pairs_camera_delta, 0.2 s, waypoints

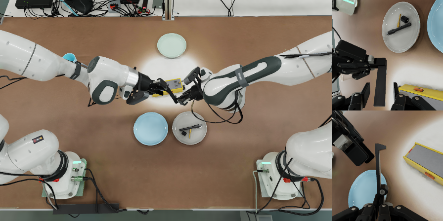R 53 -48 974, -70 26 66, 45 -56 70, 5. L -7 -91 942, 74 22 64, -68 25 69, 44. Camera 1055, -1 -35 -94

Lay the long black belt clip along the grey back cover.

R: position x=+0 y=+0 z=+0 grip=-5 | L: position x=+9 y=-5 z=+6 rotation rx=+1.4 ry=-0.7 rz=-0.3 grip=+1
